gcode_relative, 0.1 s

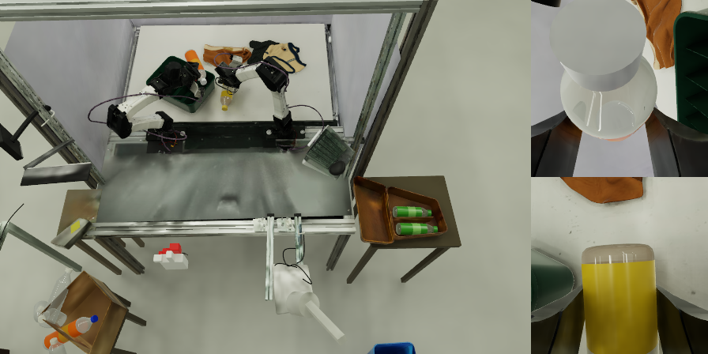R 292 -13 64, 74 9 -66, -13 -95 -28, 58. L 232 130 229, 65 -64 -40, -18 38 -91, 58. Camera -1146 -220 1722, 46 1 -89, -1 -100 -2

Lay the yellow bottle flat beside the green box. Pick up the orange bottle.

T1 G91 G1 X1.3 Y2.4 Z-6.6 A0.0 B0.0 C0.0 S48.2
T2 G91 G1 X0.0 Y0.0 Z0.0 A0.0 B0.0 C0.0 S47.0
